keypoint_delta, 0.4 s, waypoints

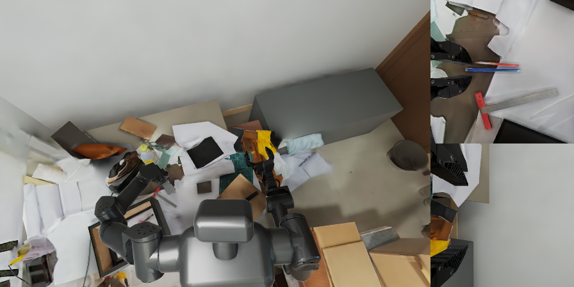R 220 1148 478, -21 24 95, 97 -3 22, 105. L -340 1352 348, -9 99 10, -76 0 -65, 21. Camera 1394, -1 91 41, 100 1 0

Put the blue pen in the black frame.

L511501485496501496504501502
